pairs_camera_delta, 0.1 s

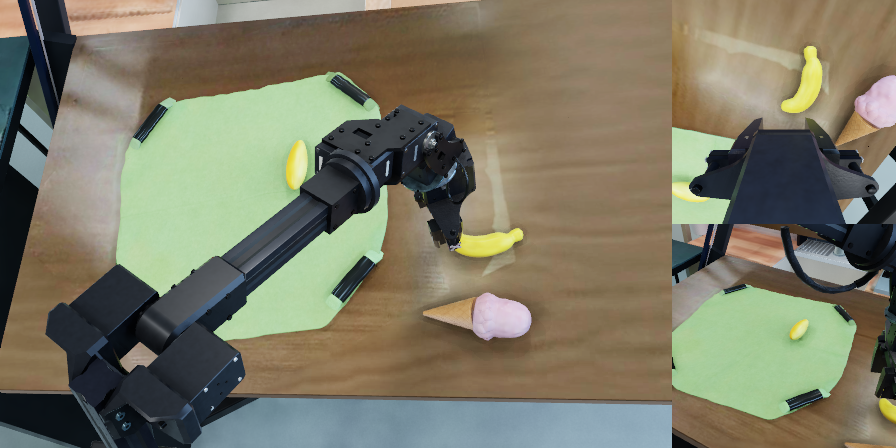R 97 -8 743, 20 42 88, 28 84 -47, 39. Camera 730, -21 -41 -89

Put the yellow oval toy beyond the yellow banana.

position x=-28 y=-17 z=+5 rotation rx=-1.5 ry=-4.0 rz=-9.0 grip=+1
